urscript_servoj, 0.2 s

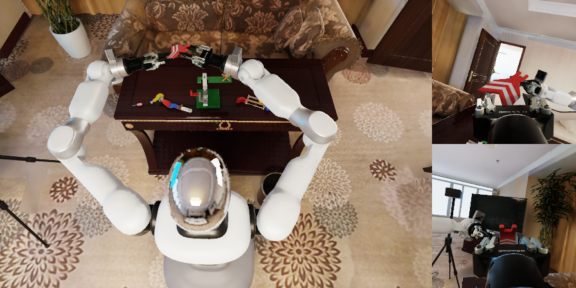R joints 33 59 -62 70 90 6 -32, 663 122 375, 29 95 8, 94 -30 15, 34. L joints -30 -39 60 -54 -101 17 69, 662 182 340, 28 -96 7, -92 -24 30, 63. Camera -162 -37 1054, 49 1 -87, 3 -100 1
servoj([0.5784, 1.0318, -1.0879, 1.2255, 1.5792, 0.1134, -0.5547]) # right
rq_move(172) # right
servoj([-0.5253, -0.6847, 1.0552, -0.9450, -1.7593, 0.2991, 1.2000]) # left
rq_move(100) # left

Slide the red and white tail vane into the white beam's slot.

rq_move(255) # right
servoj([-0.5260, -0.6782, 1.0569, -0.9370, -1.7556, 0.3014, 1.2168]) # left
rq_move(93) # left
